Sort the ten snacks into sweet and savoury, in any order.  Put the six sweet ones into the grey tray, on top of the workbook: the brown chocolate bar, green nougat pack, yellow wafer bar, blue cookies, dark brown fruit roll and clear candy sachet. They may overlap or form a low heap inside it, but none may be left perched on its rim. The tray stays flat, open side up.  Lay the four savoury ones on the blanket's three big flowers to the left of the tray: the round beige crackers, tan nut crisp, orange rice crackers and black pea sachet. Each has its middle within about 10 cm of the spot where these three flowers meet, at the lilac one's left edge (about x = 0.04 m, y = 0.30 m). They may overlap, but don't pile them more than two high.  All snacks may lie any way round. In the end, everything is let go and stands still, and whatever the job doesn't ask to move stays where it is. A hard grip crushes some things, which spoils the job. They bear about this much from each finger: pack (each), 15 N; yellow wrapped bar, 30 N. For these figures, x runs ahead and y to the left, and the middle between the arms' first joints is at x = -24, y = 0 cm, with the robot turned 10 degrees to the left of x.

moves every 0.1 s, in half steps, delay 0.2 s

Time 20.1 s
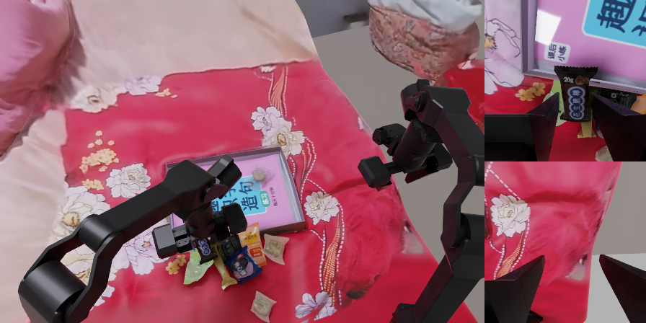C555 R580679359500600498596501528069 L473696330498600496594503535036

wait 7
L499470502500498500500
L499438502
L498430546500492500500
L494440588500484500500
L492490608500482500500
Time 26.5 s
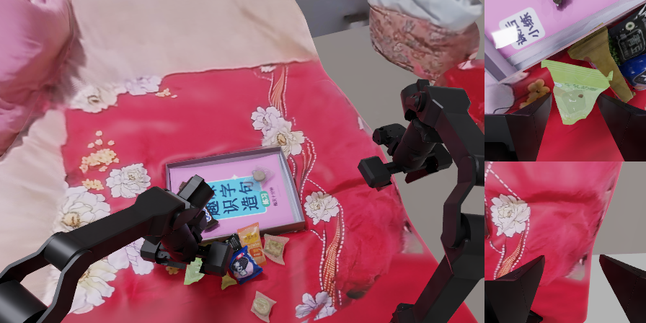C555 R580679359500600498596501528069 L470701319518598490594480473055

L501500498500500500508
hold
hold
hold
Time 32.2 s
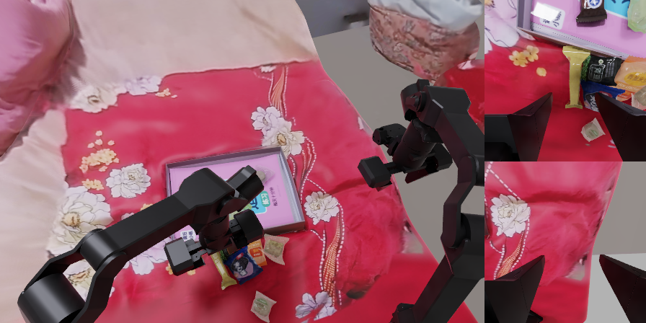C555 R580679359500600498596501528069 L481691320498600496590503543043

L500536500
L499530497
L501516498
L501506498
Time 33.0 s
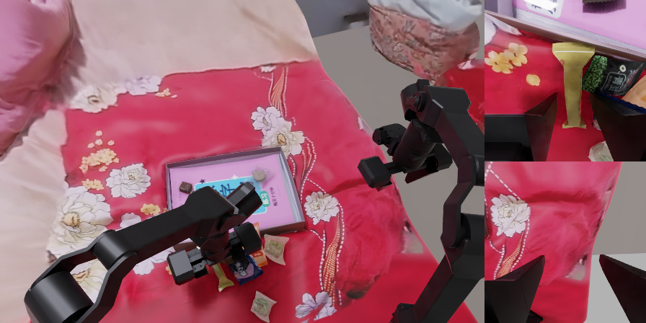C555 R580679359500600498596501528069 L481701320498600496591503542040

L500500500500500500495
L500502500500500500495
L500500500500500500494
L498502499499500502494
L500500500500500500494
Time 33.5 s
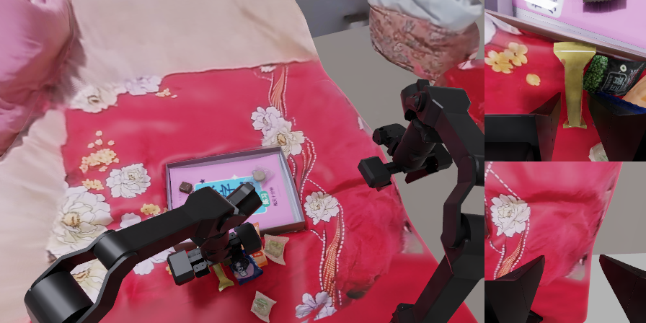C555 R580679359500600498596501528069 L481701320498600496591503542033

L501500503500500500494
L500502500500500500495
L500500500500500500495
L500500500500500500507
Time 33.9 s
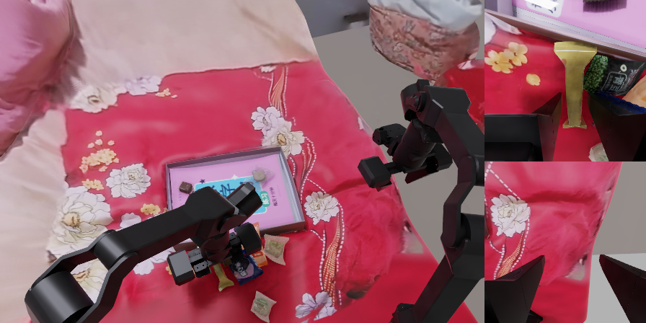C555 R580679359500600498596501528069 L481701320498600496591504542030

hold
hold
hold
L500470500
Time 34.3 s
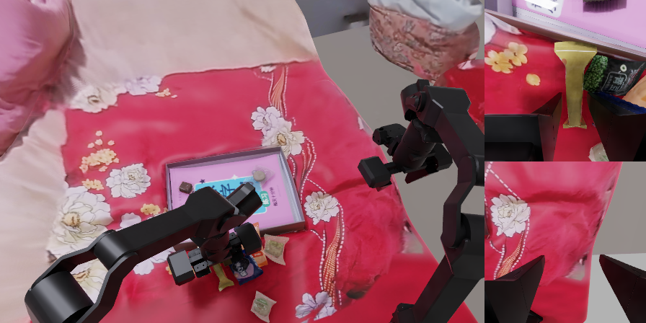C555 R580679359500600498596501528069 L481701320498600496591504542030

L499440502
L501412525504490495500
L500402548509480490500
L502434589512468487500
L503470618515462484500
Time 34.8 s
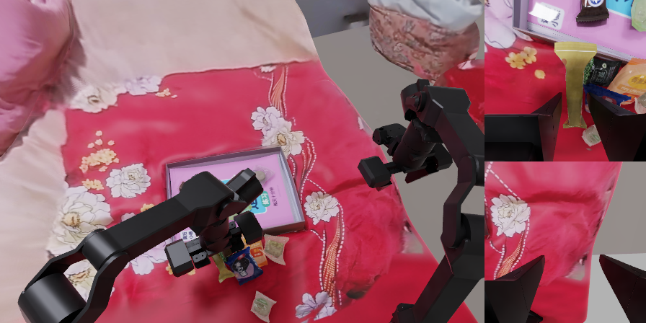C555 R580679359500600498596501528069 L481689323499600498589501545030

L502492635516456482500
L500492636517454480500
L502490635517454480500
L503492633517456480500
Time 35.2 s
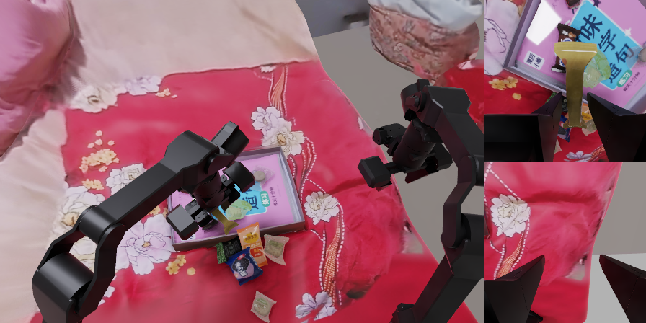C555 R580679359500600498596501528069 L481683346509599510573487567030

L502514622519462481500
L502532614520464481500
L503558566509478490500
L503568524499490497500
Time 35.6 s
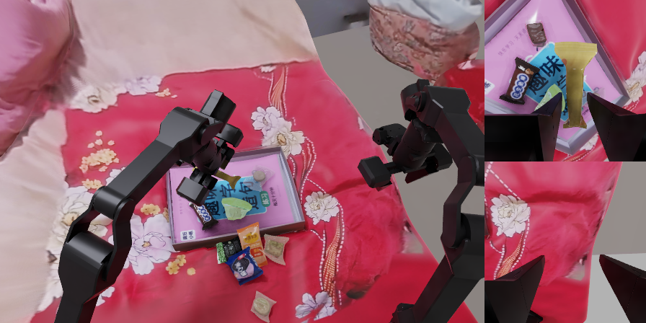C555 R580679359500600498596501528069 L482685372517595526547469582030

L499556502
L500542500
L501520498
L500504500
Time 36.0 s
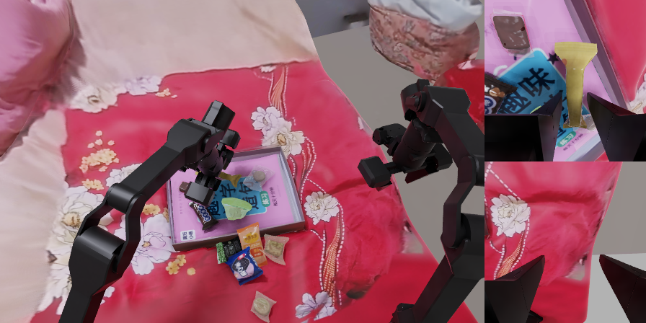C555 R580679359500600498596501528069 L482697377517595528540468586030

hold
hold
hold
L501498498500500500530
L500494500500500500530
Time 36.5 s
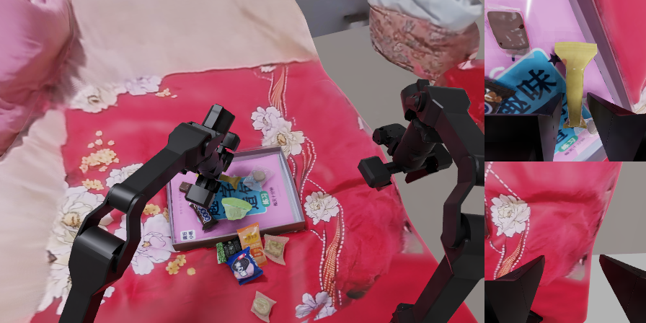C555 R580679359500600498596501528069 L482698377517594528540467586030

L501462496504502499519
L501428496508504496500
L512432449503516499500
L519454403494526505500
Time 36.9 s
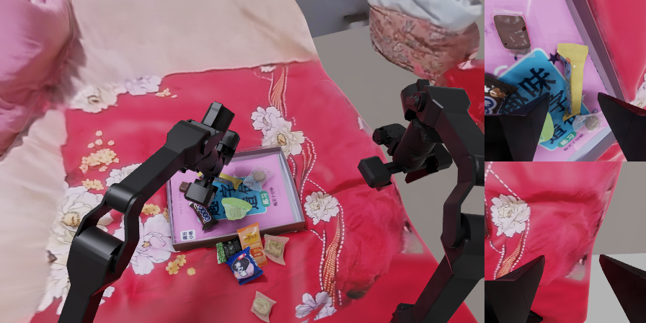C555 R580679359500600498596501528069 L482694377517594529540466585060

L527488372494534506500
L527506366496538505500
L527514366499540502500
L525510365499540502500
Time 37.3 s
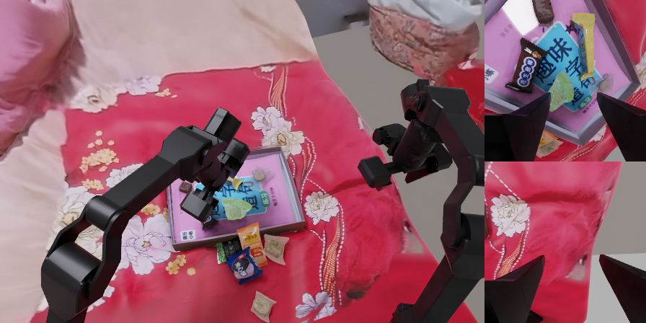C555 R580679359500600498596501528069 L486686358521595524556468577058

L526512368499536502500
L524510374499532502500
L521508400499522502500
L517508419499516502500
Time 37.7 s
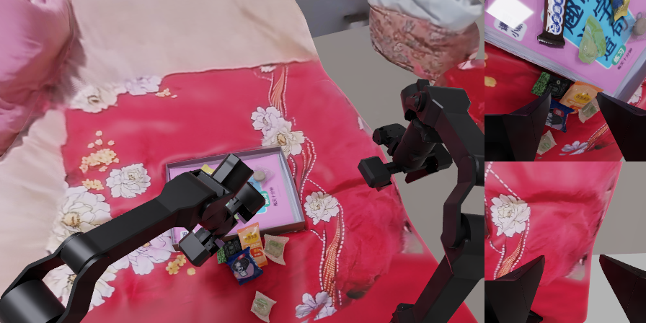C555 R580679359500600498596501528069 L491687331525595517575470559058

L506504460502506501500
L500502487
hold
hold
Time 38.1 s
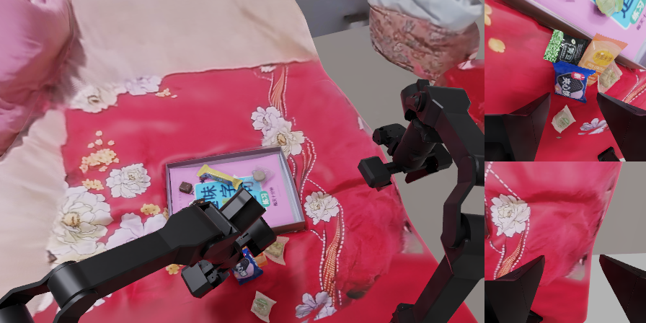C555 R580679359500600498596501528069 L494688318526595515580470552058

hold
hold
L509522505498504499511
L516542509500510500511
L514542509500506500505
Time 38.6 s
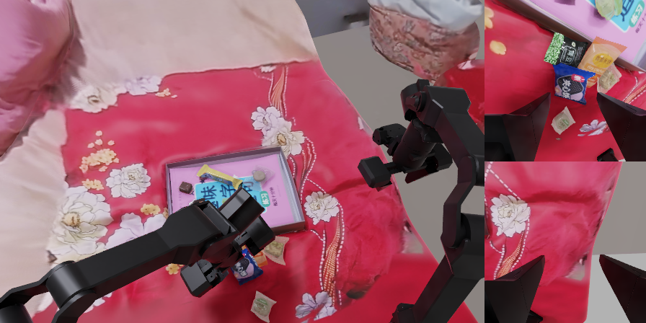C555 R580679359500600498596501528069 L494689318526595515580470552061

L511532505
L509520505
L507520504
L504512501
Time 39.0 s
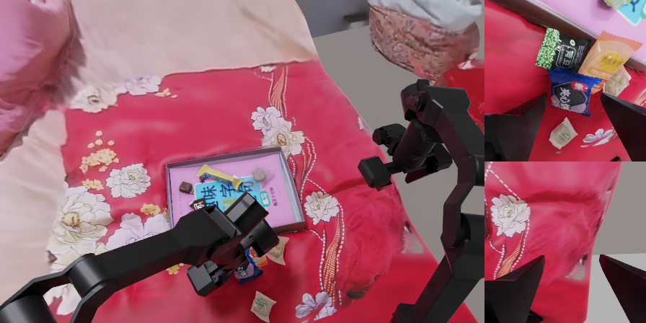C555 R580679359500600498596501528069 L496696320527595514582470549068

L502504501
hold
hold
hold
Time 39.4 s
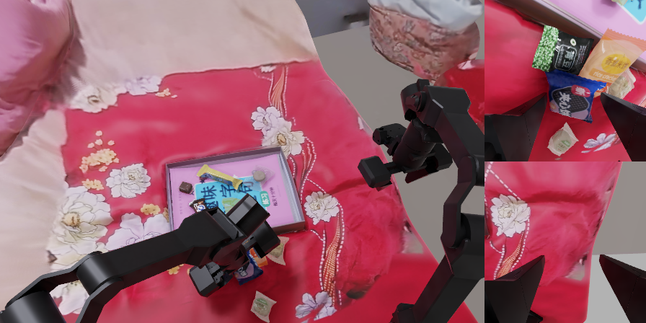C555 R580679359500600498596501528069 L496698320527595514582470549068

L501500498500502500495
L500500500500500500495
L500500500500500500495
L500500500500500500495
L500498500500500500495
L500498500501500498495
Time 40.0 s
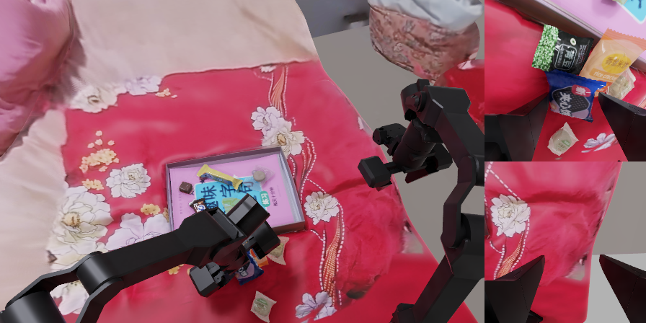C555 R580679359500600498596501528069 L496698320527595514582470549059

L500500500500500500495
L498502499500500500495
L500500500500500500495
L500500500500500500495
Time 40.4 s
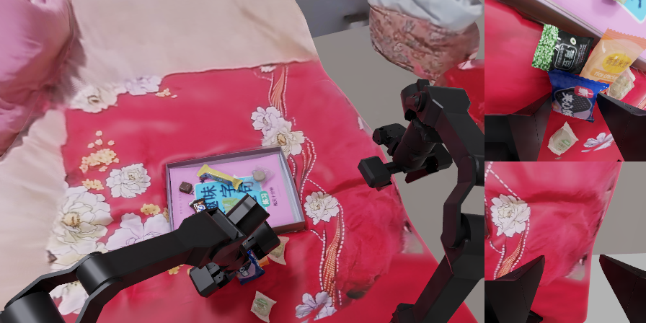C555 R580679359500600498596501528069 L497698320527595514582470549054

L500500500500500500495
L500500500500500500508
L500470500
L502440501
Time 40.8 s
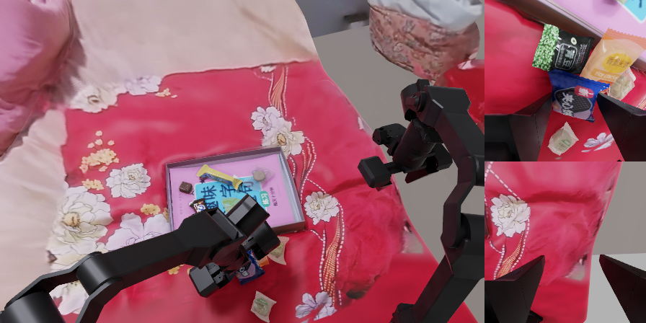C555 R580679359500600498596501528069 L496698320527595514582470549054

L507412523504502501500
L512402543508506502500
L523432582511510505500
L532472613513512506500
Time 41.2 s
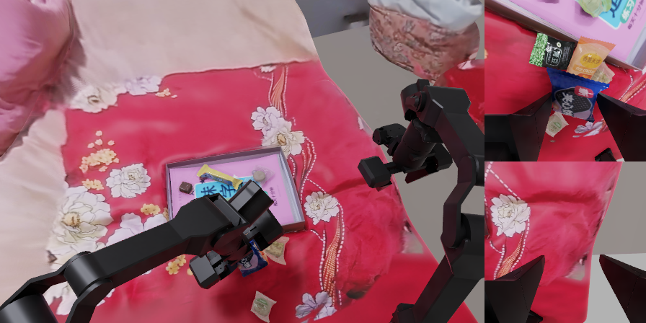C555 R580679359500600498596501528069 L498686322527595515582470548054

L534494626512512508500
L537492624512512508500
L533522609515510505500
L528552592516510501500
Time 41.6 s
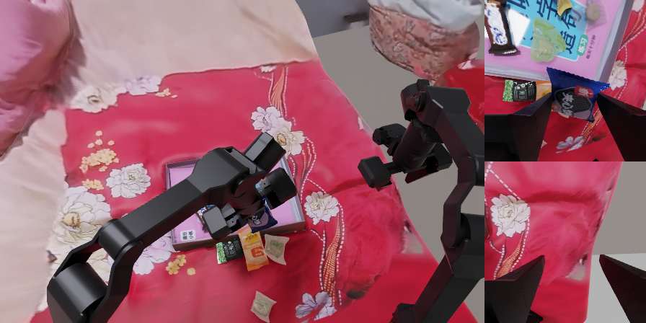C555 R580679359500600498596501528069 L504680344524595520587470539054

L518570551508506502500
L505572516498502506500
L500556500
L501542498
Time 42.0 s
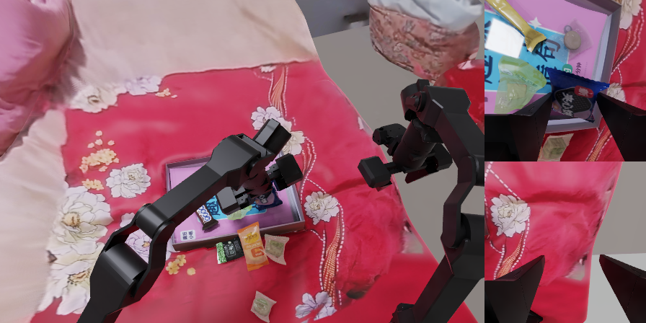C555 R580679359500600498596501528069 L508690359523594525590469531054

L499524497
L500506500
hold
hold
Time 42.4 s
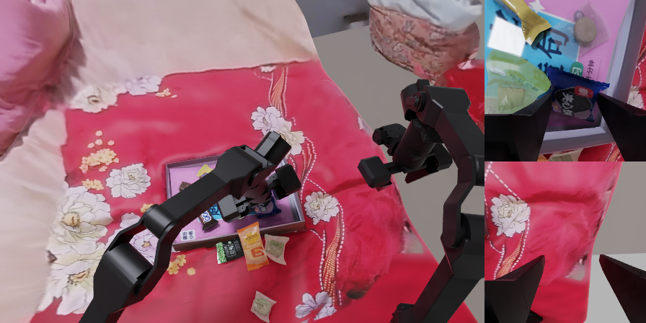C555 R580679359500600498596501528069 L508698358522595524590471532054

hold
hold
L499498502501500498514
L499494502501500498513
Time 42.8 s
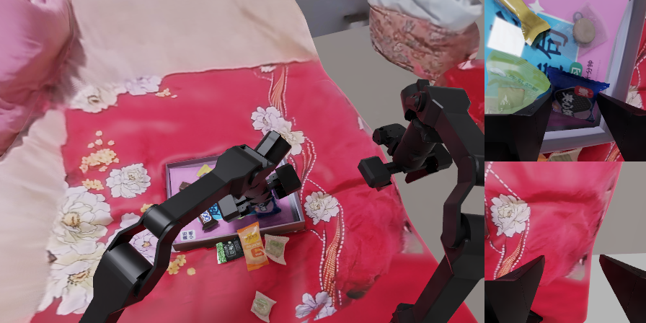C555 R580679359500600498596501528069 L509698359522595524590471531054

L501472498504510499507
L501446498508518500500
L504442487511546505500
L505452476513566512500
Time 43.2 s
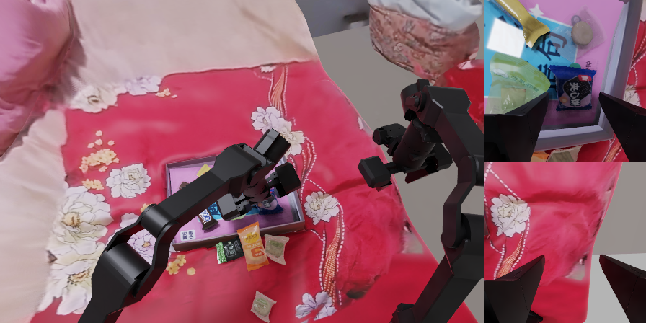C555 R580679359500600498596501528069 L508694359523594525591470528064

L506474466513578519500
L506484462513576519500
L506496460514576517500
L506502460514578517500
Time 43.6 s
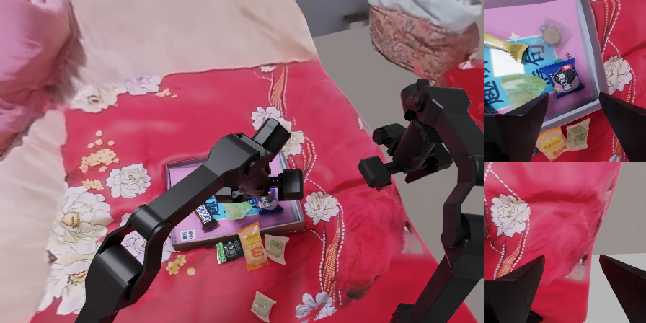C555 R580679359500600498596501528069 L509686354526594521596477483064

L506506462513576519500
L506506462513576519500
L506504462514576517500
L506504460514576517500
